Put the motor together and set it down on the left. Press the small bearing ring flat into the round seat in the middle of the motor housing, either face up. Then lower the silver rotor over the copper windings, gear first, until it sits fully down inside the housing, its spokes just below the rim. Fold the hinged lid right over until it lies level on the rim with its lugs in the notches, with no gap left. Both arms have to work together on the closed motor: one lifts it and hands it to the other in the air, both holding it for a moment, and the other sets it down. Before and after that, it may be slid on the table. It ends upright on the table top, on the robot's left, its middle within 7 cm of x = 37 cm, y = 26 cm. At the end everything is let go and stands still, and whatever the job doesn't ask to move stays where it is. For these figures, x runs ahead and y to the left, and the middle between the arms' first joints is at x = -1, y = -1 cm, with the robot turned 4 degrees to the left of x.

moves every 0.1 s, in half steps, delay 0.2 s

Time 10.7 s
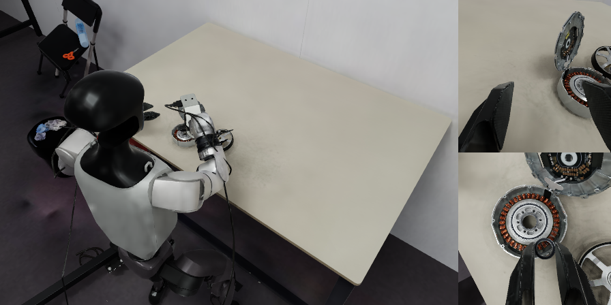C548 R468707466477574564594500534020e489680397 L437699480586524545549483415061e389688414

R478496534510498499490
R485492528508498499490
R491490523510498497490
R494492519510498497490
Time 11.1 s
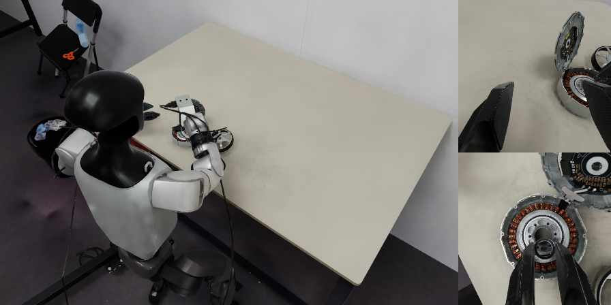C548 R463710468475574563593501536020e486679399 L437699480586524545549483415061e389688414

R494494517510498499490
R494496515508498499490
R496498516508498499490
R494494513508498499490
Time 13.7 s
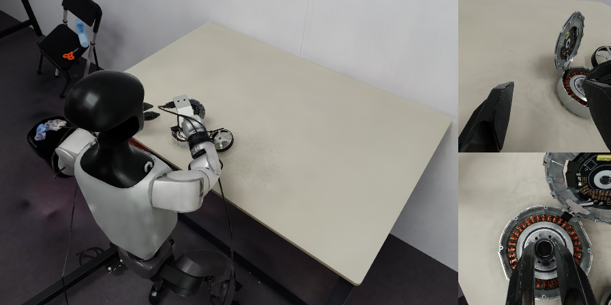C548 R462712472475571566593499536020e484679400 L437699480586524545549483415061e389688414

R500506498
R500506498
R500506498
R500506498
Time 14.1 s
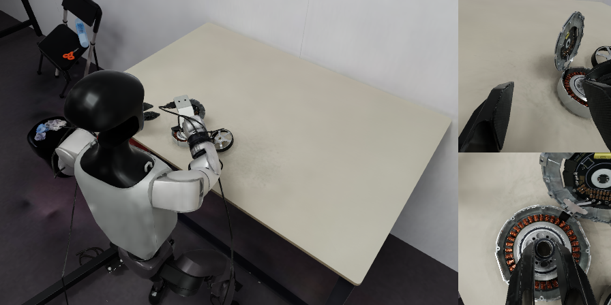C548 R462712472475571566593499536020e484679400 L437699480586524545549483415061e389688414

R500504498
hold
hold
R498500498
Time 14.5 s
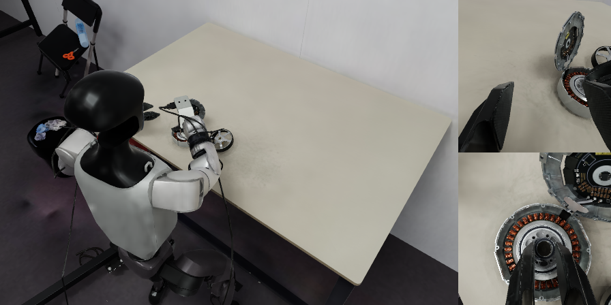C548 R462713472475571566593499536020e484679400 L437699480586524545549483415061e389688414

R496498498
hold
hold
hold
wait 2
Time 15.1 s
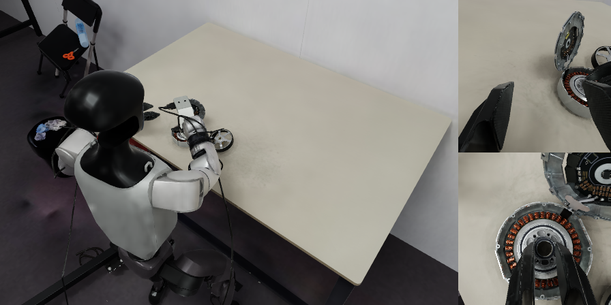C548 R462713471475572565593499536020e484679400 L437699480586524545549483415061e389688414

hold
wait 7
R500500502500500500514
R500500500500500500508
R500500500500500500506
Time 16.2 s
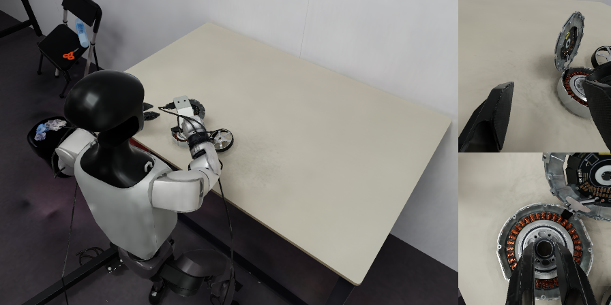C548 R462713471475571566593499536020e484679400 L437699480586524545549483415061e389688414

hold
hold
hold
hold
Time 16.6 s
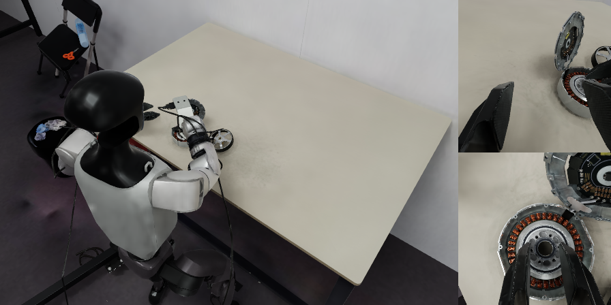C548 R461713471475571565593499537028e484679400 L437699480586524545549483415061e389688414

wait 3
R500500500500500500487
R500500500500500500487
R500500500500500500492
hold
hold
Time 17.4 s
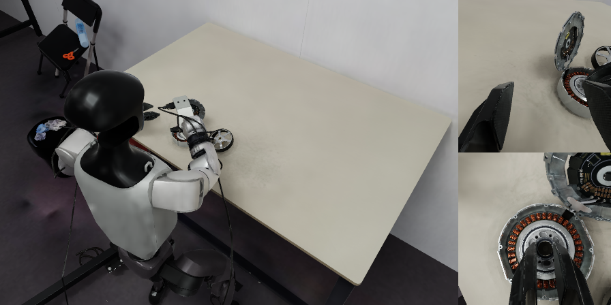C548 R461713471475571565593499537016e484679400 L437699480586524545549483415061e389688414

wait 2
R500504500
R500508500
R500508500
R502510500
R502506500
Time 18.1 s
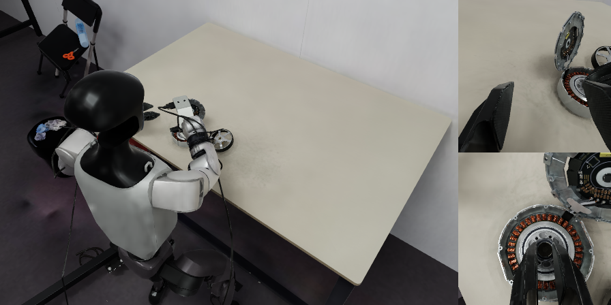C548 R461713471475571566593499536015e484679400 L437699480586524545549483415061e389688414

R500506498
R500506496
R500506496
R500506496
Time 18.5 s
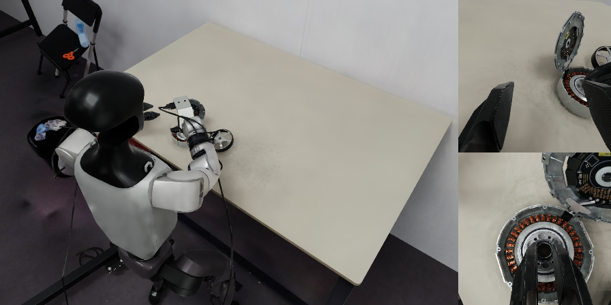C548 R462713472475571566593499536015e484679400 L437699480586524545549483415061e389688414

R500506496
R500506498
R500504498
R500504498
R500504498
R500504498
R502486496
R504468496
R531466490509504495506
R558464489521510488506
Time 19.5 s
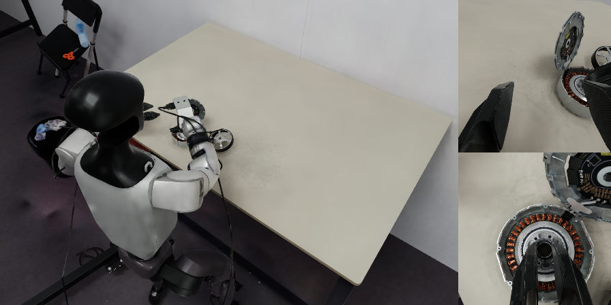C548 R462713471475572565593499537015e485679399 L437699480586524545549483415061e389688414

R555466492525508489500
R553466492528508485507
R559470493528508485506
R565472491528510483500
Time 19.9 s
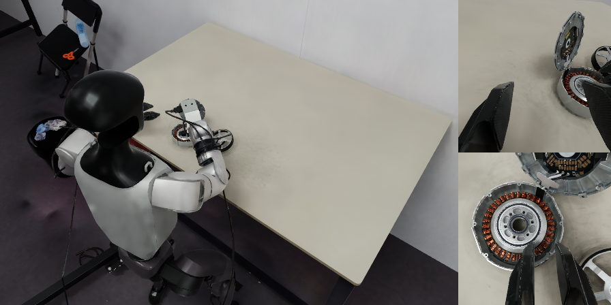C548 R472711467484570570595490531022e490683394 L437699480586524545549483415061e389688414

R542470499523506489500
R532472502521504490500
R532472502519504492500
R536476500519506490500
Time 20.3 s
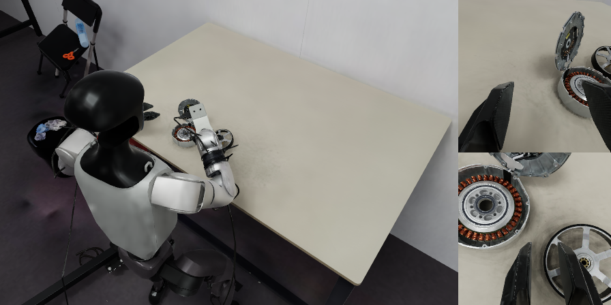C548 R480711464492564576595481526025e495686387 L437699480586524545549483415061e389688414

R528476503517506492500
R524476505517504494500
R522476505515504496500
R522476505515504496500
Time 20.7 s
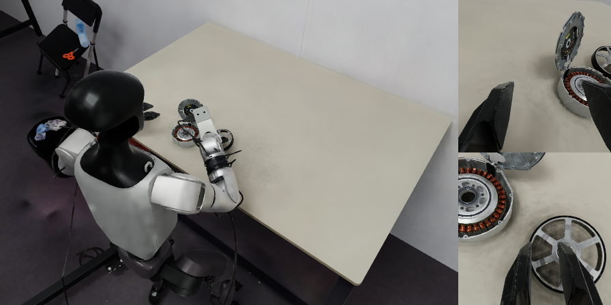C548 R485710462498560580594475522025e497687384 L437699480586524545549483415061e389688414

R518476504515502496500
R522476505515502496500
R517478506513502495500
R509478507510502497500
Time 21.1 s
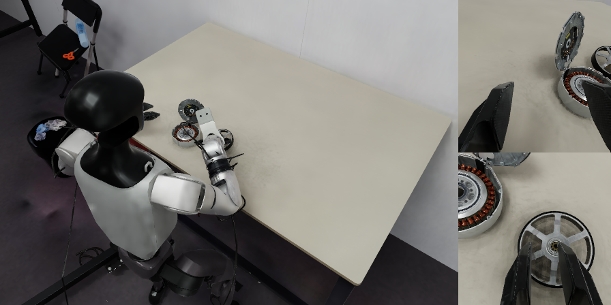C548 R489710461500558581594472519025e498688382 L437699480586524545549483415061e389688414

R505480509510500499500
R505480507508500499500
R505480509508500499500
R503482506508500499500
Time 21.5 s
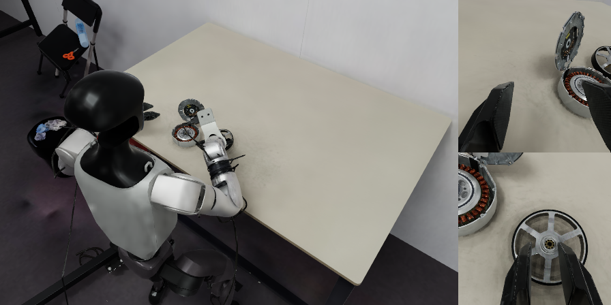C548 R489710461501557582594471519025e498688381 L437699480586524545549483415061e389688414

R503484506508502499500
R503486506506502499500
R504494502
hold
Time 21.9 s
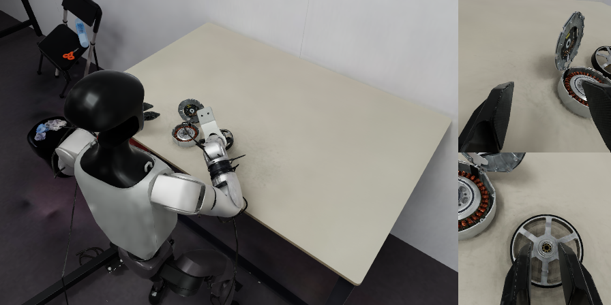C548 R489708462501554584594470518025e499688381 L437699480586524545549483415061e389688414

hold
hold
hold
hold
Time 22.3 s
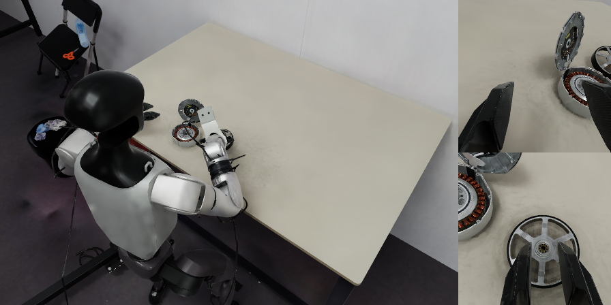C548 R490707462502554584594470517025e499688381 L437699480586524545549483415061e389688414

R502506502500498502500
R504512504
R504516504
R508520503
R506520501
R506524501
R504520498
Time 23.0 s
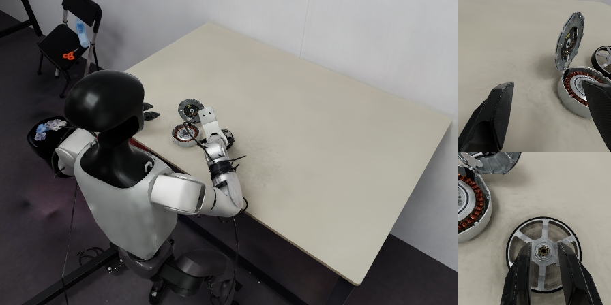C548 R490709463501553585594471517025e499688381 L437699480586524545549483415061e389688414

R504514498
R500510496
R500508496
R500508496
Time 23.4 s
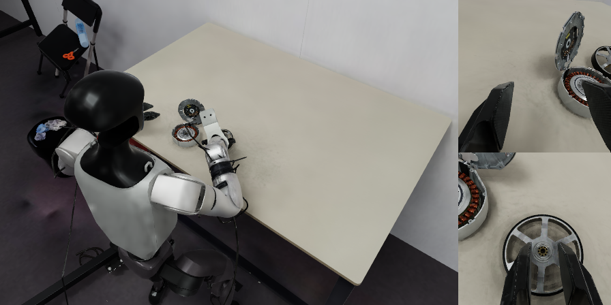C548 R491710463501553585594470517025e499688381 L437699480586524545549483415061e389688414

R500508496
R500506498
R502504498
R502504498
hold
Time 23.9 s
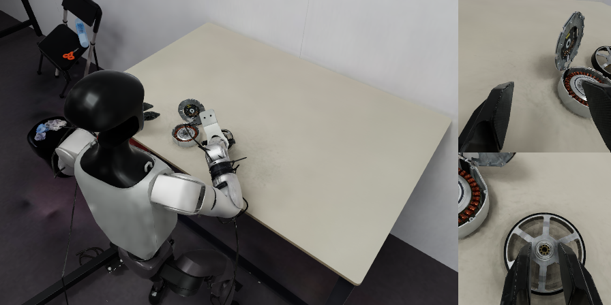C548 R491711463501554584594471518025e499688381 L437699480586524545549483415060e389688414

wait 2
R500500500500500502492
R500500500500500502492
R500500500500500502495
hold
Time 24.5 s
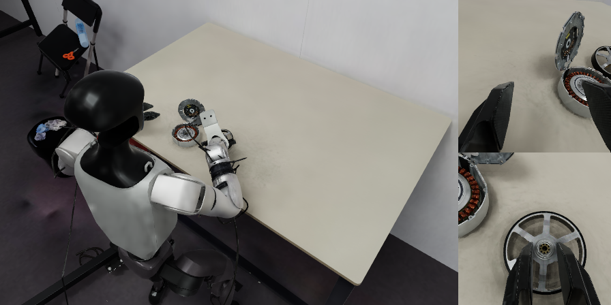C548 R491712463501554584594471518019e499688381 L437699480586524545549483415060e389688414

hold
hold
R500502500
R500504500
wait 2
R500502500500500500482
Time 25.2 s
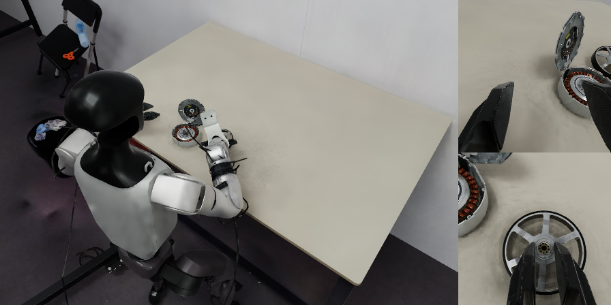C548 R491712463501554584594471518018e499688381 L437699480586524545549483415060e389688414

R500502500500500500482
R500502500500500500485
R500502498498500500485
R498502498498500500485
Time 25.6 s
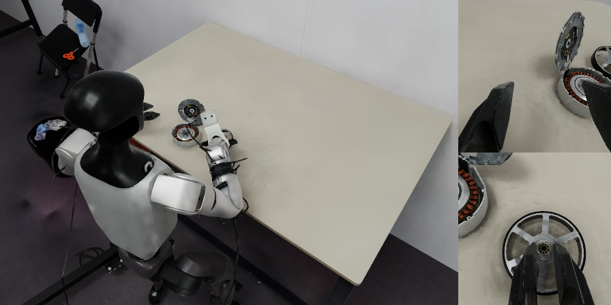C548 R491711463501553585594471518016e499688381 L437699480586524545549483415060e389688414

R498504498498500500487
R500502498498500500487
R498502498498500500487
hold
hold
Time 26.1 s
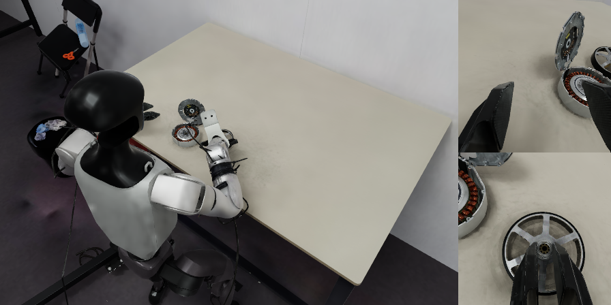C548 R491711463501553585594471517014e499688381 L437699480586524545549483415060e389688414

hold
hold
R500482500
R500460500
R496442502
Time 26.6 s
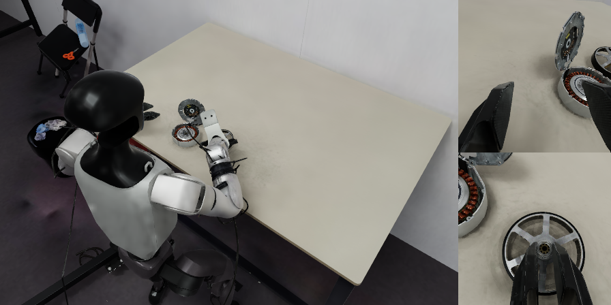C548 R491711463501554584594471517014e499688381 L437699480586524545549483415060e389688414

R491422509508498501490
R458418519505492509490
R427420526500486516490
R410434528498482520490
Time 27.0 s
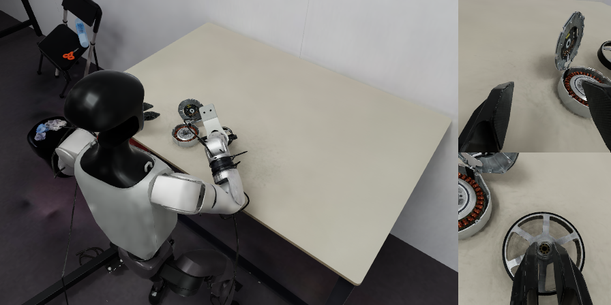C548 R490704462500557582594472519014e498685385 L437699480586524545549483415060e389688414

R419450525496484518490
R433464520494488515490
R435488521496488516490
R441506521498490514490
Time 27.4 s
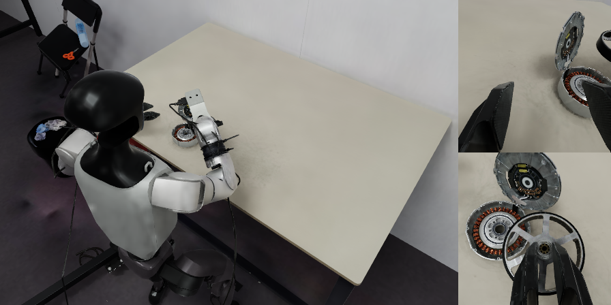C548 R476696466487560579594482529014e494682392 L437699480586524545549483415060e389688414

R445514522501490512490
R462504518503492506490
R472500517508496503490
R478500518508498501490
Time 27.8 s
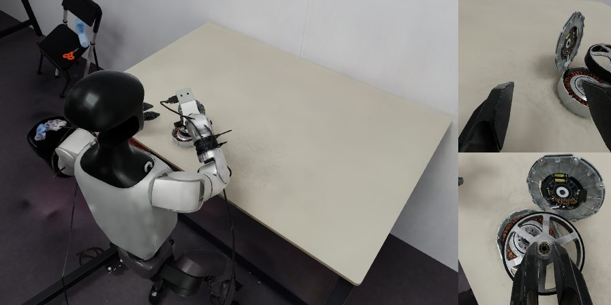C548 R466700468477564574593493536014e490681396 L437699480586524545549483415060e389688414

R476502519510498501490
R484504518508500499490
R486498515508500499490
R492496513508500499490
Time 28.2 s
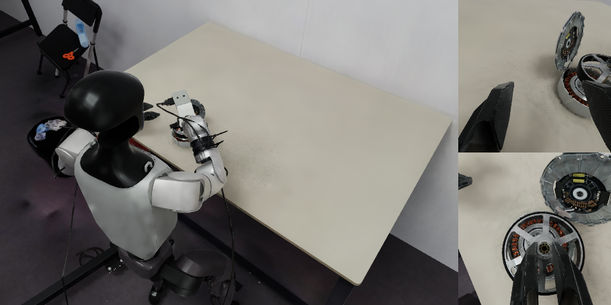C548 R463702469475563573593493537014e488682396 L437699480586524545549483415060e389688414

R496498514508500499490
R496500514510500499490
R496502514508500499490
R495496511508500501490
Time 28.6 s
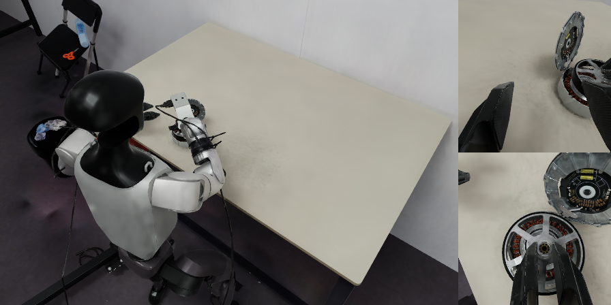C548 R462705469476563574593493536014e487682396 L437699480586524545549483415060e389688414

R497496508
R497492508506500501490
R497488510506498499490
R497488510506498499490
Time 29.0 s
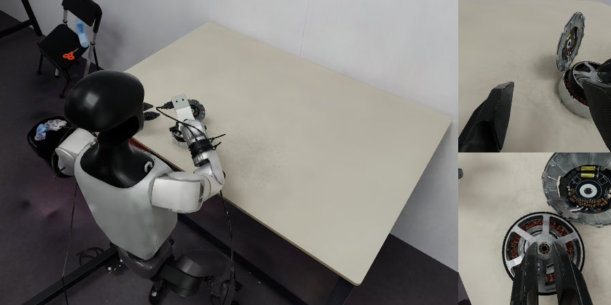C548 R462706470476563574593493536014e487683396 L437699480586524545549483415060e389688414

R497486508506498499490
R497486508506500501490
R497488506506500501490
R497488506
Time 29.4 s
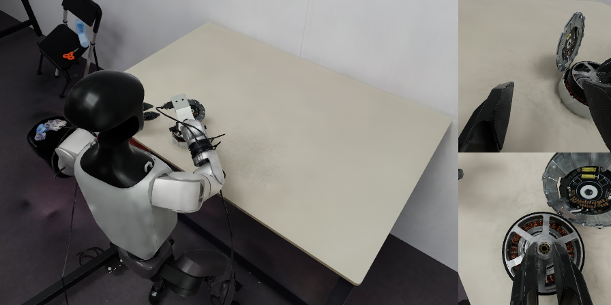C548 R462706470476562574593492536014e487683396 L437699480586524545549483415060e389688414

R498490504
R500496502
hold
hold
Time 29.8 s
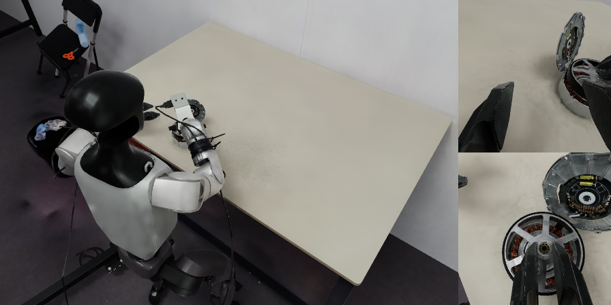C548 R461705471476561576593492537014e487683396 L437699480586524545549483415060e389688414

hold
R502504498
R502510496
R502518496
R504526496
R504528498
R504530498
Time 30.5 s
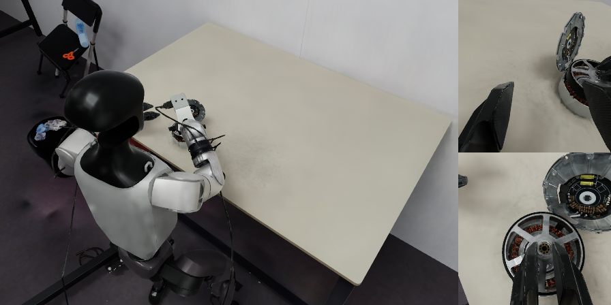C548 R461706471475560577593492536014e487683395 L437699480586524545549483415060e389688414

R504526496
R502526496
R502526496
R502524496
